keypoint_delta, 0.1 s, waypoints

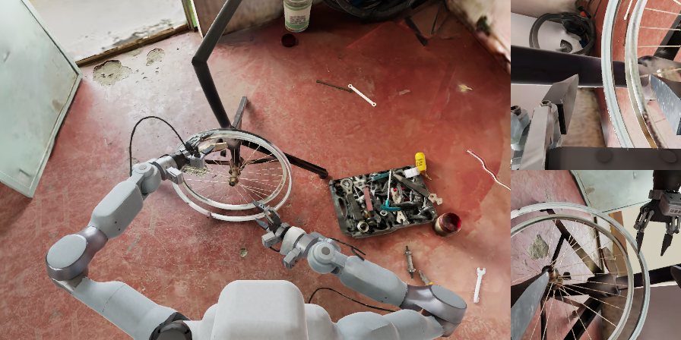R -79 1173 399, -75 22 63, -4 -95 30, 101. L -234 1131 667, 65 34 67, -4 91 -42, 61. Camera 1634, -6 90 43, 100 6 0

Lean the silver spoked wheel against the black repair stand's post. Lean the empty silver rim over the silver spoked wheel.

R499499500501505499501496501 L463481460499538483502466518
